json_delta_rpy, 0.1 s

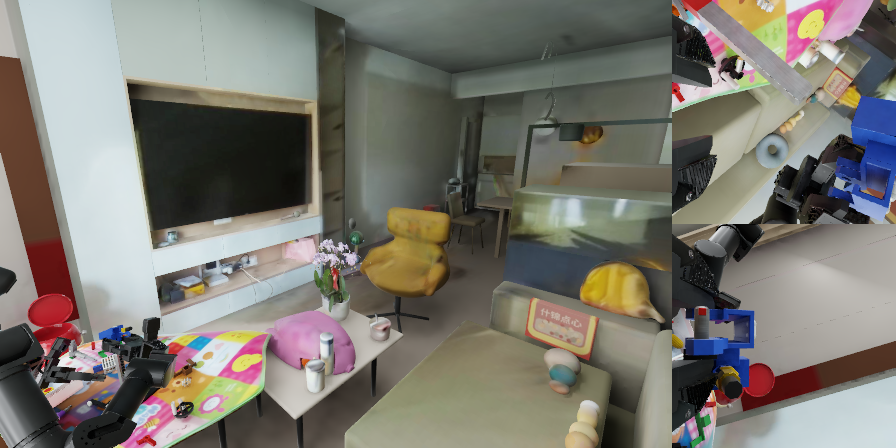R 350 -51 325, 2 100 5, 95 -1 -31, 41. L 294 -14 184, 42 -90 -11, -64 -38 67, 44. Camera -243 -1218 1021, 89 39 -24, 41 -91 0

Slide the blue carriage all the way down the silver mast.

{"right": {"position": {"x": 2.0, "y": 0.7, "z": -1.3}, "rotation": {"roll": -4.0, "pitch": -1.1, "yaw": 1.0}, "grip": 0.00}, "left": {"position": {"x": -4.7, "y": -3.2, "z": -10.4}, "rotation": {"roll": 2.9, "pitch": 2.2, "yaw": -1.1}}}
